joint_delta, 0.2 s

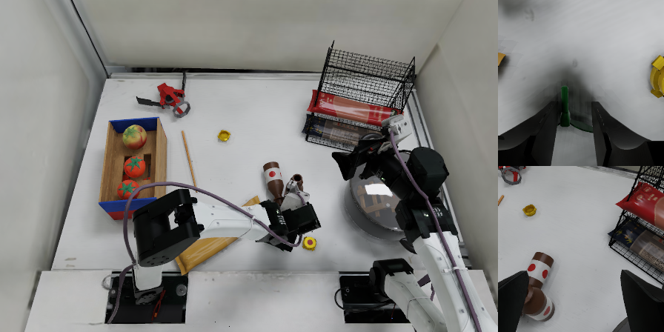R joints 6 41 38 -6 -25 2, 283 -204 260, 85 50 -16, 49 -87 -11, 80. L joints -73 107 68 -33 -18 -46, 136 -48 17, 37 -19 -91, -42 -91 2, 30. Camera -155 46 951, 49 -1 -87, 0 -100 1

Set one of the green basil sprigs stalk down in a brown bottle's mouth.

R500500500500500500499 L501494502492500501470
